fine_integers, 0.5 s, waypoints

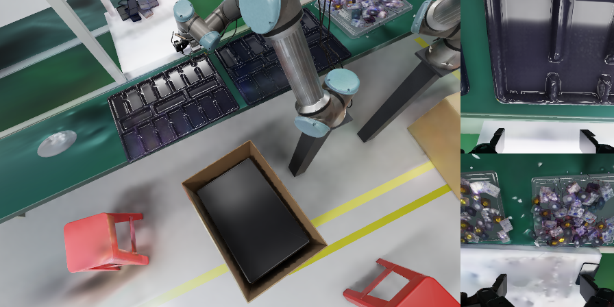R 372 -373 425, 48 -3 -88, 0 100 -3, 87. L 605 699 66, 42 1 -91, -3 100 0, 88. Camera -348 822 918, 38 -6 -92, -42 -90 -11
37191,-37253,42458,-75,26410,-392,8701,60527,69897,6585,-336,27121,138,8760

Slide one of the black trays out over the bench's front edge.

37191,-37253,42458,-75,26410,-392,8701,59900,72185,3802,-370,27089,115,8760
